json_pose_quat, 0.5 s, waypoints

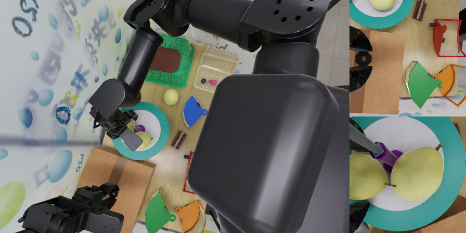R 382 -10 177, 1 0 -100, 50 87 1, 86. L 315 225 335, -21 -1 -98, -2 100 0, 25. Camera 156 19 973, 4 -15 -99, -97 -25 0
{"right": {"position": [0.382, -0.010, 0.177], "rotation": [0.004, 0.258, 0.966, 0.003], "gripper": 0.086}, "left": {"position": [0.315, 0.225, 0.335], "rotation": [0.105, 0.009, -0.994, 0.002], "gripper": 0.025}}

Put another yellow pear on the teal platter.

{"right": {"position": [0.380, -0.013, 0.221], "rotation": [0.002, 0.261, 0.965, 0.003]}, "left": {"rotation": [0.105, 0.008, -0.994, 0.001], "gripper": 0.000}}
